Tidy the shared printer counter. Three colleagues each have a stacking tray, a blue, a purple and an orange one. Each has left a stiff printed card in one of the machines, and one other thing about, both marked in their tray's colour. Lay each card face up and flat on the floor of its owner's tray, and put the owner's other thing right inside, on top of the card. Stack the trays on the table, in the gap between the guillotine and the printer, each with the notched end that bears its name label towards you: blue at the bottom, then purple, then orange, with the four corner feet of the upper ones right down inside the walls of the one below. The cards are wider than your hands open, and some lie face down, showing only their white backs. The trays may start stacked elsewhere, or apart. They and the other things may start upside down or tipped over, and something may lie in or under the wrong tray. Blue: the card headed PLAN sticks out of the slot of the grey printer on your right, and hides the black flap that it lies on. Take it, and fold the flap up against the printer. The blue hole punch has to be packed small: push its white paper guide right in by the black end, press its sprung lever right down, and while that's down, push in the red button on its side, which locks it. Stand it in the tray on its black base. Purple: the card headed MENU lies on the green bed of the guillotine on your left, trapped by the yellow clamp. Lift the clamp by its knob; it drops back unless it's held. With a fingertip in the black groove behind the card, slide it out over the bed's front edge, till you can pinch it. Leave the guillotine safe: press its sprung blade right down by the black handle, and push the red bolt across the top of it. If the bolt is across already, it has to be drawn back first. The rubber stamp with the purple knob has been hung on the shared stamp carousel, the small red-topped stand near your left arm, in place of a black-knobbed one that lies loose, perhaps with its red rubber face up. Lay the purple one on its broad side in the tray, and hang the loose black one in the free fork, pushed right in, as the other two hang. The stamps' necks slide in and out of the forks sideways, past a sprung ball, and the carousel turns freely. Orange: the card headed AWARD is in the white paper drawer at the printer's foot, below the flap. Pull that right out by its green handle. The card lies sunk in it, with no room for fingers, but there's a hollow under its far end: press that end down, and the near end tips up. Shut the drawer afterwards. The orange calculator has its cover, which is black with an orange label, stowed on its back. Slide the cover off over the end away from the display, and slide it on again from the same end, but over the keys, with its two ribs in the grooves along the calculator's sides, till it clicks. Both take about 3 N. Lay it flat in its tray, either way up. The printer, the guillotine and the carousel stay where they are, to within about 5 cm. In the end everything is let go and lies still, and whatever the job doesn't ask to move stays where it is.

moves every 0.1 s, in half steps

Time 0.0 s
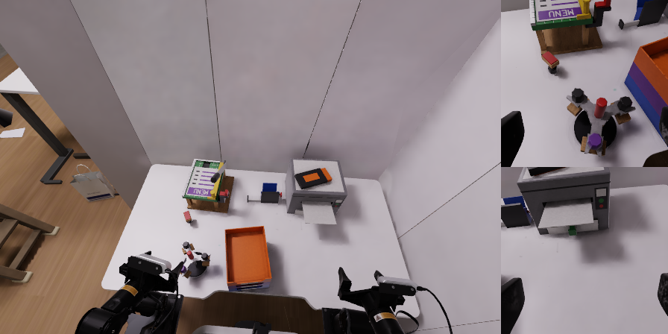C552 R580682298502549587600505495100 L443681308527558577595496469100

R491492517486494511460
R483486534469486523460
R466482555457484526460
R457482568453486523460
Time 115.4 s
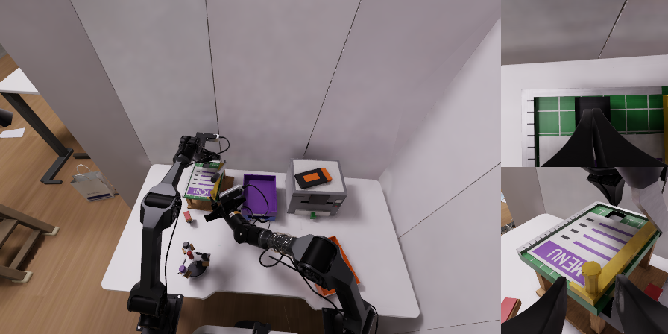C552 R468702370447532579583499556035 L455709424506591542599499488000

R473526541 L504540507
R469526546 L504546507
R472522540 L506546506
R482512520 L505528504
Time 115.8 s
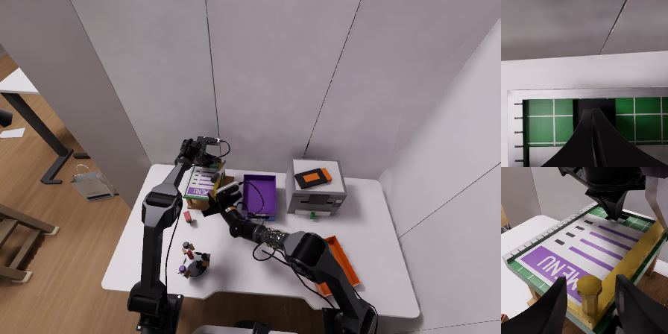C552 R464706377448532579583499555035 L455716424506591541599499488000

R491506508 L505510504
R494502501 L503502505
R496500500 L503500505
R496500500497500499495 L503500505
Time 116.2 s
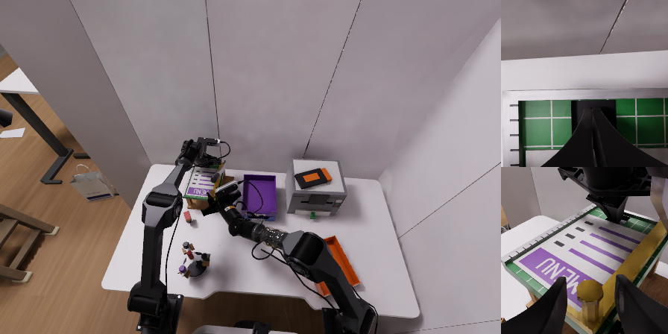C552 R463706378448532579583499555034 L455717425506591541599499488000

R497502499497500499495 L502500503
R497502499497498499492
R496502498500498500492
R499500498500500500492
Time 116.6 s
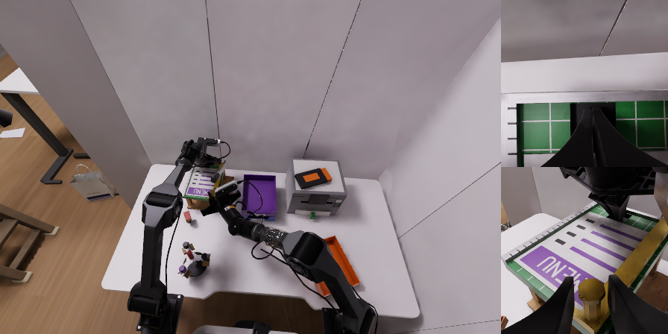C552 R463707378448533579583499556024 L455717425506591542599499488000

R500498500500500500492
R500498500500500500492
R502498503502502499492
R504498502502502499495
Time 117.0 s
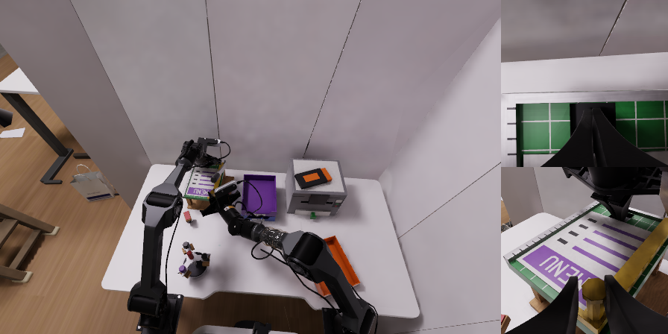C552 R462707378447533578583499556019 L455717425506591542599499488000

R504498502502502499495
R503484505500500500506
R503472510
R504460511
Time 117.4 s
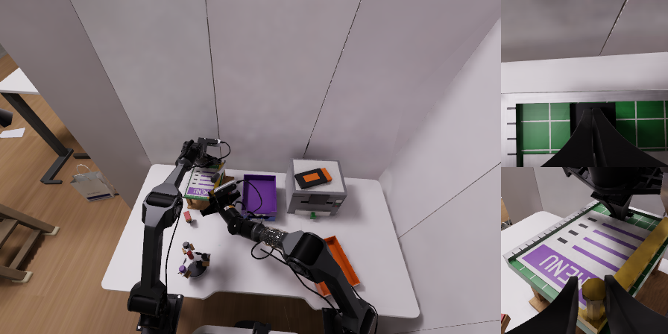C552 R462706378448534578583499556019 L455717425506591542599499488000

R504448514
R504450514
R504456514507502503500
R505460513508502502500
